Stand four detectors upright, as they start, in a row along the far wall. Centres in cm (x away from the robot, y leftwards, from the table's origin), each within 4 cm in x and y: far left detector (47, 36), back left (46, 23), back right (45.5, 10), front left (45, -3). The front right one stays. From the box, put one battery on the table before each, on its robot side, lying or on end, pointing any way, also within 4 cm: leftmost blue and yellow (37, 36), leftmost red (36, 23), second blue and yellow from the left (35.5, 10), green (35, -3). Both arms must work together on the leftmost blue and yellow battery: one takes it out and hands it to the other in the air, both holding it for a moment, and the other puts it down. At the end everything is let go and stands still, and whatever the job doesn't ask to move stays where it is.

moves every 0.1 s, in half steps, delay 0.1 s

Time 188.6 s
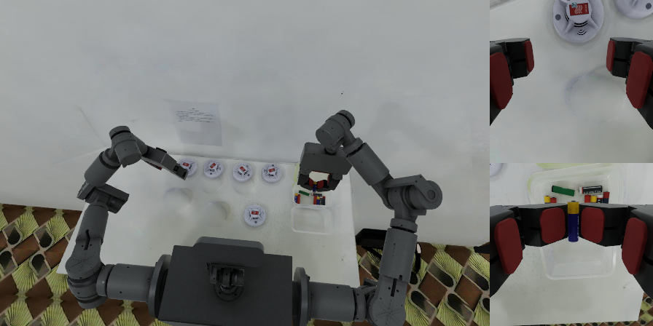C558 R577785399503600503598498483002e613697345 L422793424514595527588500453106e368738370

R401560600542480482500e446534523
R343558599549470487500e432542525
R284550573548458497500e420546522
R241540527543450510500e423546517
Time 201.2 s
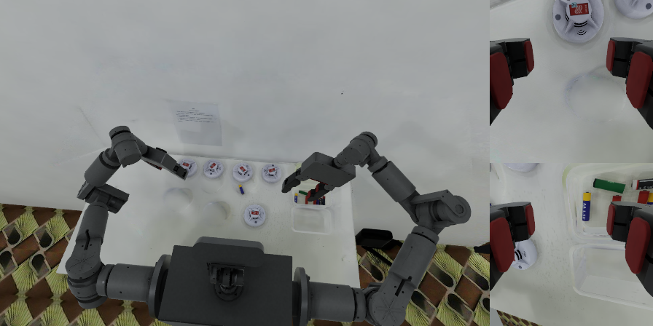C558 R564797398469595507593532483106e637706336 L422793424514595527588500453106e368738370

R520498500496502484500
R520498498497502486500
R518500498497502488500
R516500500497502488500
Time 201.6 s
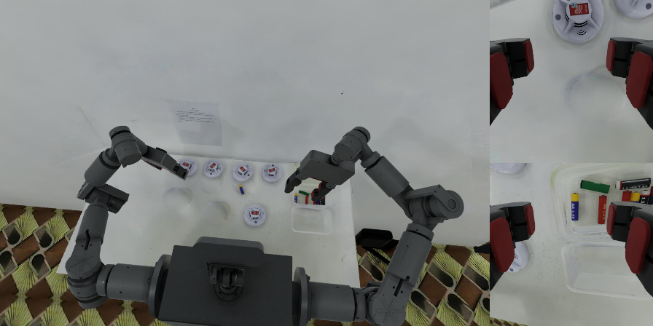C558 R568796398478598505596522481106e631702339 L422793424514595527588500453106e368738370

R514500499499500490500
R512500499499500490500
R512502499497502492500
R512502499499502492500
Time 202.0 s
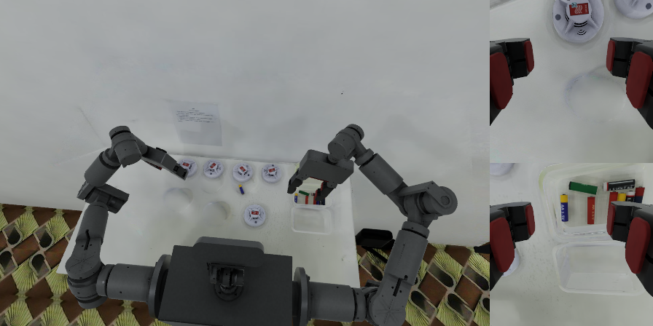C558 R571796398486599504597515480106e627701341 L422793424514595527588500453106e368738370

R508500499
R506502501500500496500
R508504499497500494500
R508504499497500494500
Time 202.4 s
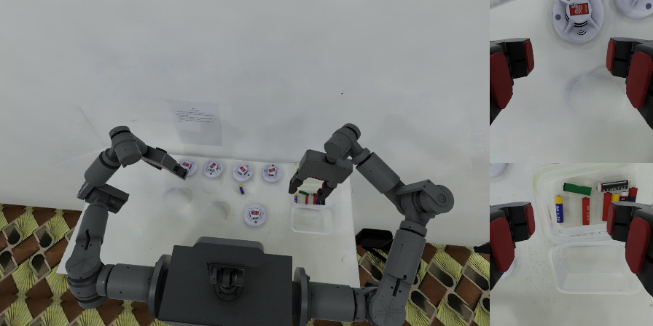C558 R573797398490599503597511479106e625700341 L422793424514595527588500453106e368738370

R506502499
R506502499500500496500
R506502499
R504502500500502496500
